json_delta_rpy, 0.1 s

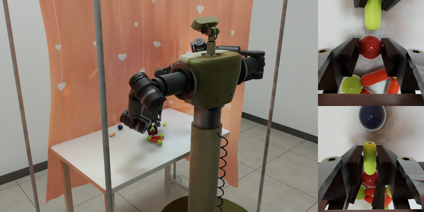R 460 -17 46, -5 20 -98, -58 -80 -14, 17. L 414 21 32, 9 -23 -97, -57 -81 14, 31. Camera -988 1149 863, 72 -60 -34, -64 -77 0

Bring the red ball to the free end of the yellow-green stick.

{"right": {"position": {"x": -1.4, "y": 0.1, "z": -0.9}, "grip": 0.04}, "left": {"grip": 0.34}}
